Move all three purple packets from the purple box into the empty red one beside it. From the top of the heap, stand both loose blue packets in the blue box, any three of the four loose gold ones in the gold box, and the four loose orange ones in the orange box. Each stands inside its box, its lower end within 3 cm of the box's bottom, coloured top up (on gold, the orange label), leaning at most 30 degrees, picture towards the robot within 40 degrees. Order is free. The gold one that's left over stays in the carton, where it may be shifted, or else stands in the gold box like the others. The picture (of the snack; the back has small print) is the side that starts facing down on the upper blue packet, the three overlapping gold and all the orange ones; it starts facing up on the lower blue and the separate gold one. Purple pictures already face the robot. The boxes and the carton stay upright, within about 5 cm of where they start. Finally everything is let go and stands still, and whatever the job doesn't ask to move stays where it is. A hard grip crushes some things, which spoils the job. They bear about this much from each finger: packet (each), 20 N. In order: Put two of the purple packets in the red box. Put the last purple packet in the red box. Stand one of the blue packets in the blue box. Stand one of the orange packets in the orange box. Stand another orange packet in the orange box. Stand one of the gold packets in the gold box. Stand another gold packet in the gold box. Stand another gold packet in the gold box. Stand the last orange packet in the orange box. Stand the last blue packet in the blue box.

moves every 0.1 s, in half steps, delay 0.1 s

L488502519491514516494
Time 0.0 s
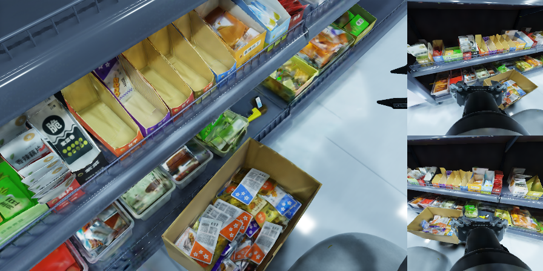C558 R597642374432559544553499585103e690601260 L477641259462559571589501546103e583602160

L476506535485526532494
L474506549482532538488
L475508551482530538488e411490465
L477502555482532538488e407490469
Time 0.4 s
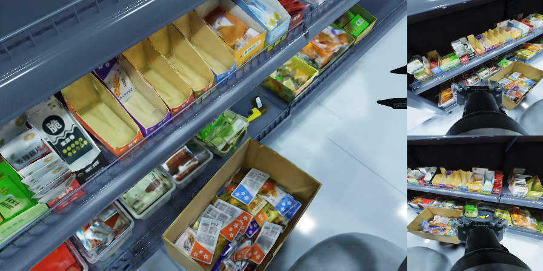C558 R597642374432559544553499585103e690601260 L472641266461559571592526529094e572602156

L481504556482532538488
L480500560481530539488
L485500562481528539488
L488496567481528539491
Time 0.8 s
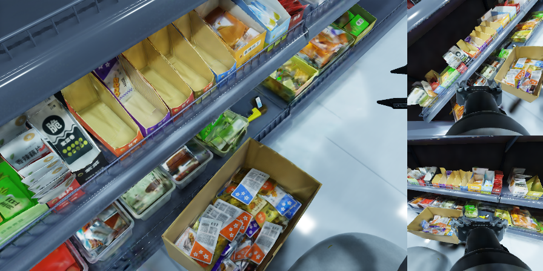C558 R597642374432559544553499585103e690601260 L468641277460558571584554504078e553600152

L489498568481528539495
L491492573481528539500
L492492574481526539500
L495488577479526541500
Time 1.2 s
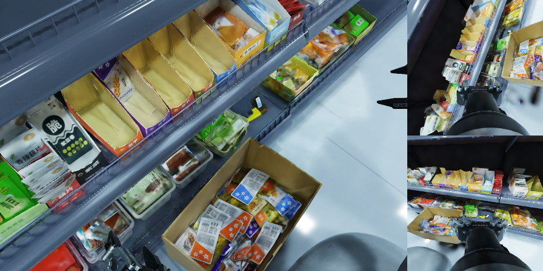C558 R597642374432559544553499585103e690601260 L465640291457556571564574480072e532599154

L497488578478526542500
L498486579478526542500e411518559
L501484579479524541500e430532571
L503480583479522541500
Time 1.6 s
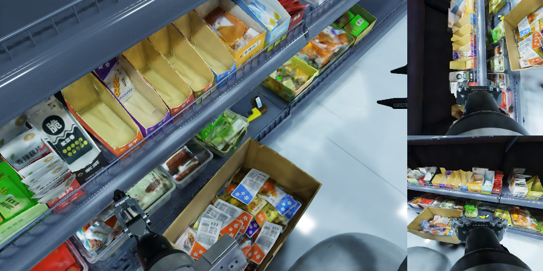C558 R597642374432559544553499585103e690601260 L463637305452553570533585458072e512599163

L504478585476522541500
L504476585476522541500e453544590
L504474585478522542500e468548592
L507476582478520539500
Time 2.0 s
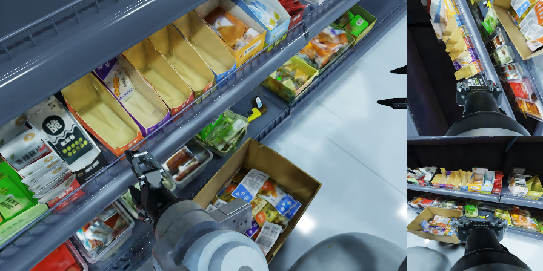C558 R597642374432559544553499585103e690601260 L464633321446550568499581441072e501606180

L504474579476520541500
L505472578476520541500
L503474573475520542500
L503474571475520542500
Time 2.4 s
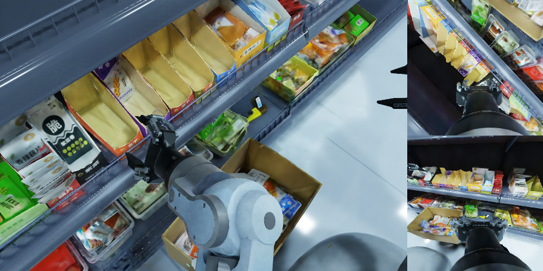C558 R597642374432559544553499585103e690601260 L464628336442545568468564430072e494611197

L502474566475520542500
L500474562475520542500
L497474560475520542500
L495476553478520542500
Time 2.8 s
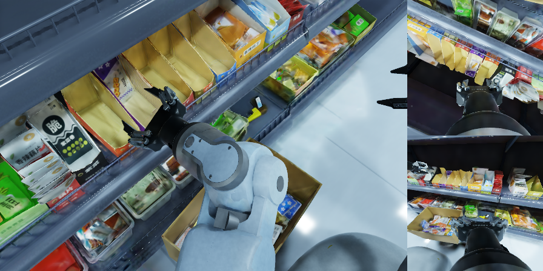C558 R597642374432559544553499585103e690601260 L465623349439538569442537428072e488609210

L494476548478520542500
L484486553481520539500
L474488558483518536500
L455510562490510520500e493494540
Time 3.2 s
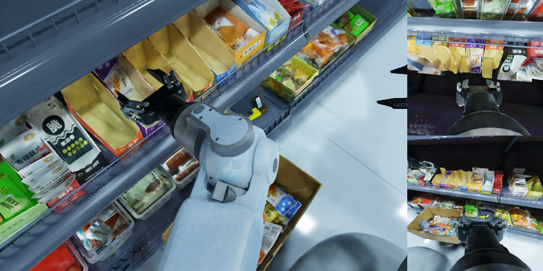C558 R597642374432559544553499585103e690601260 L463618360439531573425507434072e483605218

L445524569495502506500e502506551
L434532567
L432528568
L455516540
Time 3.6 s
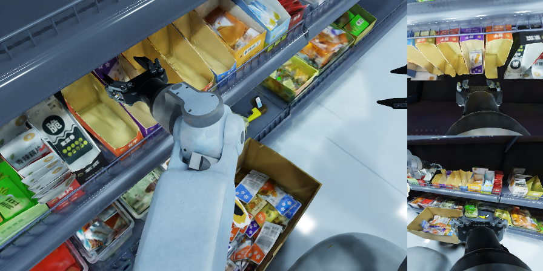C558 R597642374432559544553499585103e690601260 L453623373440530574423501437072e483605227

L481508512
hold
hold
hold
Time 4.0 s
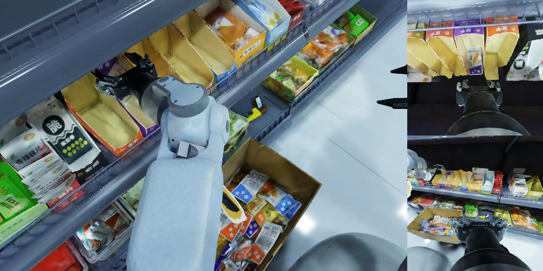C558 R597642374432559544553499585103e690601260 L449624377439530573423500436072e483605232

L494510513
L488520525
L483524528
L480522525
L485512513
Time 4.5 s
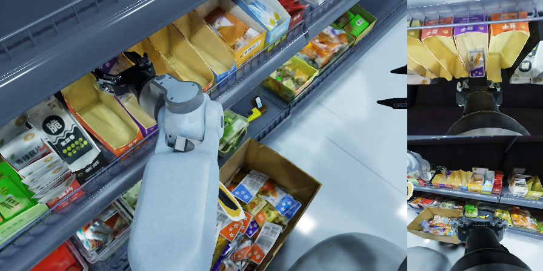C558 R597642374432559544553499585103e690601260 L447627381439530574423500436072e484605235

L486510512
L488508516
L489506512
L489504509
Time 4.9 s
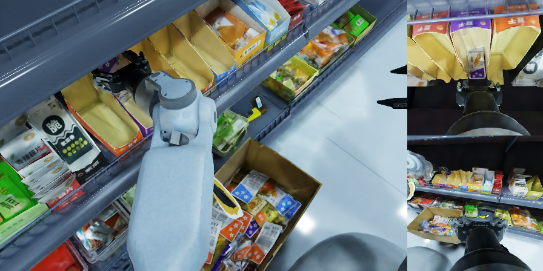C558 R597642374432559544553499585103e690601260 L445629384439530573423500436072e484605238

L491504510
L492504512
L493504507
L492504506
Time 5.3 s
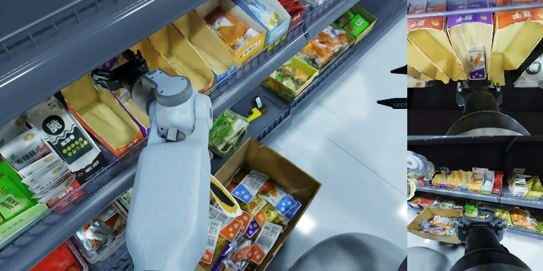C558 R597642374432559544553499585103e690601260 L443630386439530573423500436072e484605240

L493502507
L492502509
L496502507
L497502503
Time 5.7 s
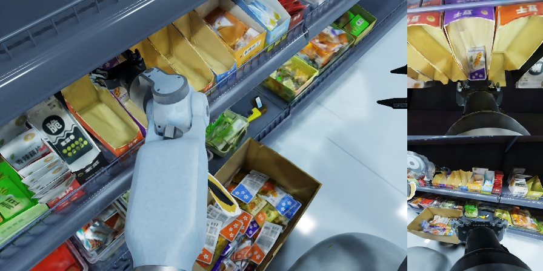C558 R597642374432559544553499585103e690601260 L442631387439530573423500436072e484605241

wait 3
L500502500
L500506500
L500506500
hold
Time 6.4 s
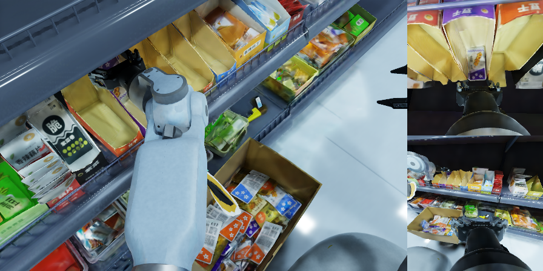C558 R597642374432559544553499585103e690601260 L441631388439530573423500436072e485605242

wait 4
L501504499
L500506500
L500504500
L500502500
hold
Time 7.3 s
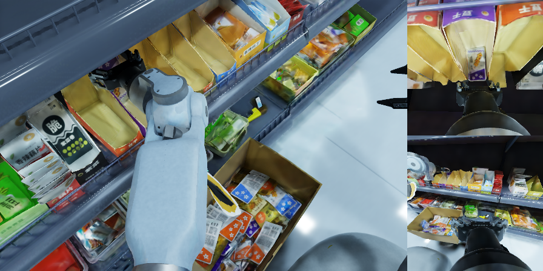C558 R597642374432559544553499585103e690601260 L441631388439530573423500436072e485605242

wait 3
L501500499500502500494
L501500499500502500494
L499500499500500500488
L499500499500500500488
L499498499500500500488
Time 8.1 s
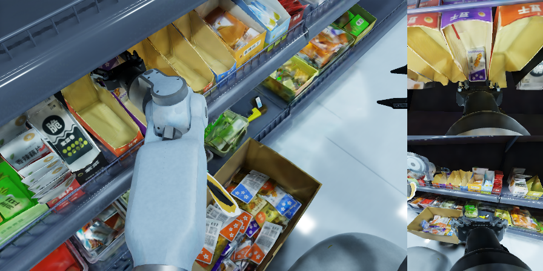C558 R597642374432559544553499585103e690601260 L442632388439530574423500436062e485605241

L500498500500500500493
L500500500500500500494
L500500500501500499495
L500500500500500500495
L500500500500500500505
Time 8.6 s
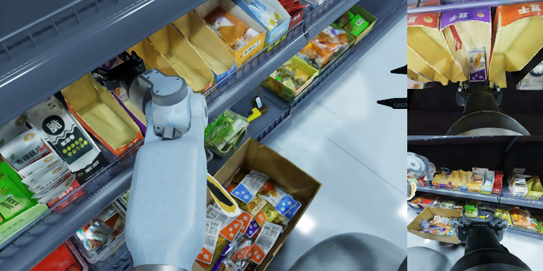C558 R597642374432559544553499585103e690601260 L441632388439530574423501436058e485605241

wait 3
L500492500
L501484499
L500478500
L499474501
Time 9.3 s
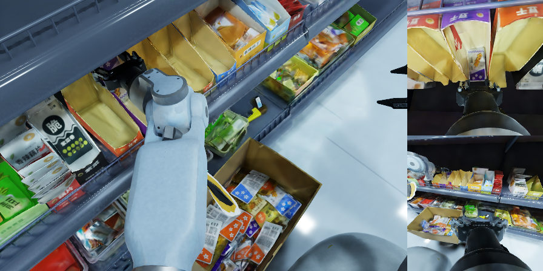C558 R597642374432559544553499585103e690601260 L442631387440531574423500437058e484605241

L497478500
L497488500
L497492500
L497494500
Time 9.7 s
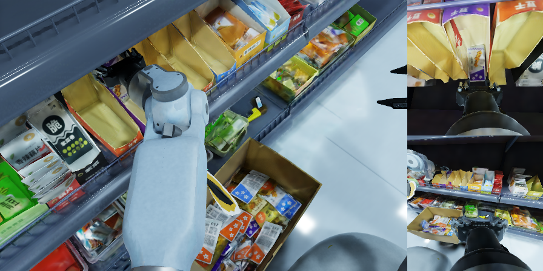C558 R597642374432559544553499585103e690601260 L442629387440530574423500437058e484604241

L497494500
L497494500
L499494501
L499496501
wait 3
L500504500
L499510501
L499512501
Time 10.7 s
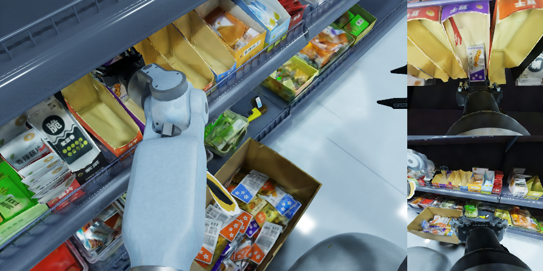C558 R597642374432559544553499585103e690601260 L442628387439530574423501436058e484604241

L501514501
L504516501
L504518501
L503514500
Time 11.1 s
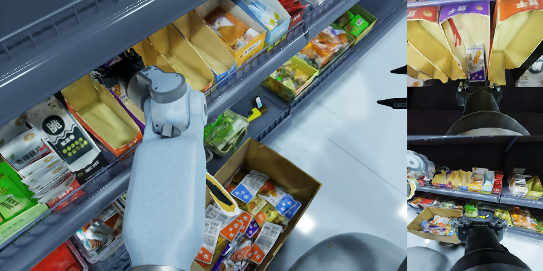C558 R597642374432559544553499585103e690601260 L441630388439530574423501436058e484604241

L503510500
L501506501
L501506501
L503506500
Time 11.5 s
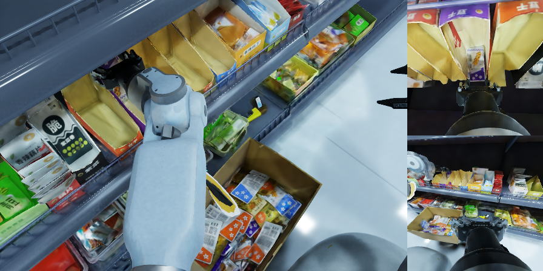C558 R597642374432559544553499585103e690601260 L441631388439530574423501436058e484604241

L503504500
hold
hold
hold
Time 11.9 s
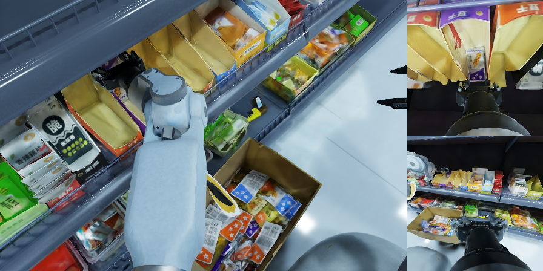C558 R597642374432559544553499585103e690601260 L441631387439530574423500436058e484605241

L500500500500500500514
L500500500500500500510
L500500500500500500507
hold
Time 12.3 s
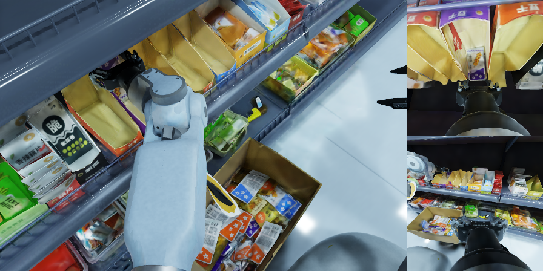C558 R597642374432559544553499585103e690601260 L441631388439530574423500436067e484605241

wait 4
L501500501507500507500
L503500500515500511500
L506512497507500507500
L500510497
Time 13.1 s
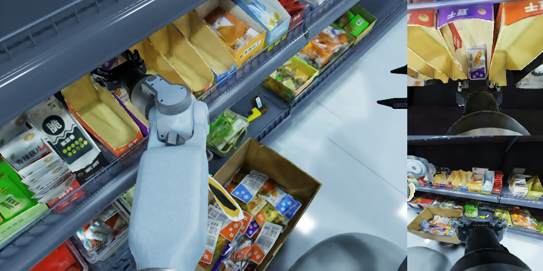C558 R597642374432559544553499585103e690601260 L442631388438522575423501437067e485606240

L497500500
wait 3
L497500500
L499504499
hold
L500502500
hold
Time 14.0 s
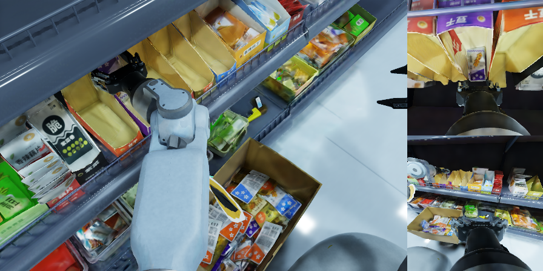C558 R597642374432559544553499585103e690601260 L442631388438522575423500436067e486606240

hold
hold
hold
L503504500
L503506500
L503504500
L503504500
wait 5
L501498499
L501494499
L501496496
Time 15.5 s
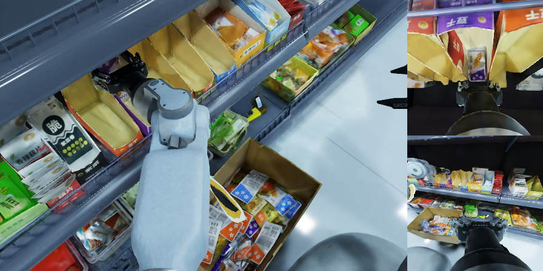C558 R597642374432559544553499585103e690601260 L442631388438522575423500436067e486607240

L501496493
L500500494
L499502499
hold
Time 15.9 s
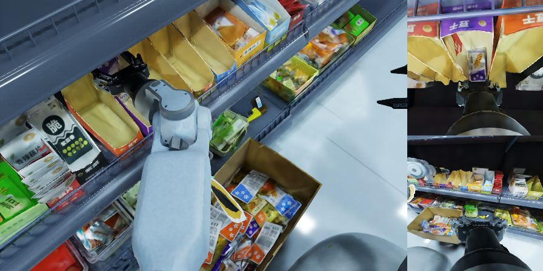C558 R597642374432559544553499585103e690601260 L443632387438522575423500437067e486607240

hold
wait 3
L499500499500500500494
L499500499500500500494
L499500499500500500488
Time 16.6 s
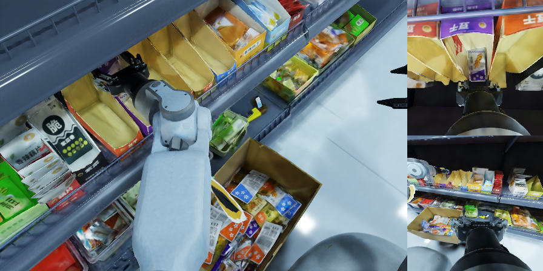C558 R597642374432559544553499585103e690601260 L443632387438522575423500437065e486607240

L499500499500500500489
L500500500500500500492
L500498500500500500495
L500498500500500500495
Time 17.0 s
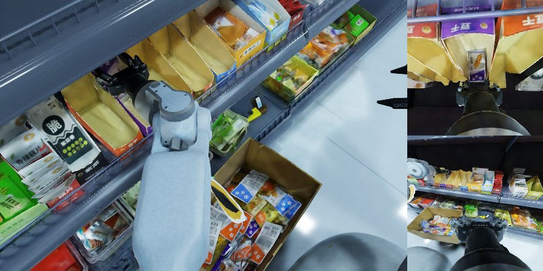C558 R597642374432559544553499585103e690601260 L443632387438522575423500436058e486607240

L500498500500500500495
L500498500500500500505
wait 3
L500492500
L500484500
L500478500
L500474500
L500480500
